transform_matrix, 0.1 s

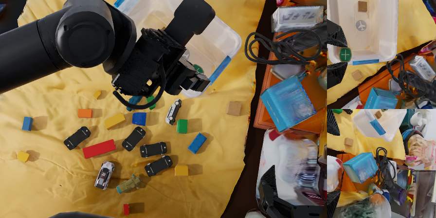R 261 -230 226, 79 12 -60, 16 -99 1, 95. L 397 -8 193, 28 -34 -90, -53 -84 16, 28. Camera 165 6 993, 18 4 -98, 21 -98 0
right matrix: 0.588 0.163 0.792 0.261 0.108 -0.986 0.123 -0.230 0.802 0.013 -0.597 0.226; gripper: 0.095
left matrix: 0.803 -0.527 0.278 0.397 -0.429 -0.835 -0.345 -0.008 0.414 0.158 -0.897 0.193; gripper: 0.028

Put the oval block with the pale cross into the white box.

left matrix: 0.807 -0.525 0.270 0.424 -0.428 -0.836 -0.345 -0.001 0.406 0.163 -0.899 0.170; gripper: 0.000
